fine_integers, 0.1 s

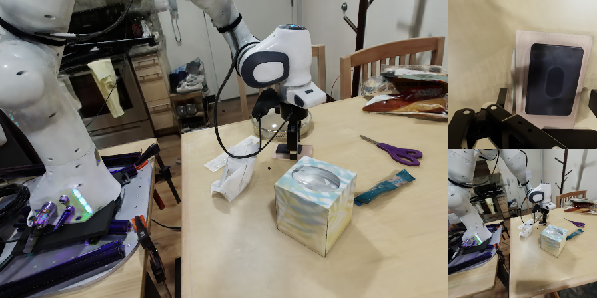R 565 58 9, 0 0 -100, 45 89 0, 88. Camera 316 -590 478, 5 85 -53, 97 -17 -17
56492,5795,920,-7290,-30534,-41,8839

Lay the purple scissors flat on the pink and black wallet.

56501,5949,1089,-7282,-30547,-34,8840
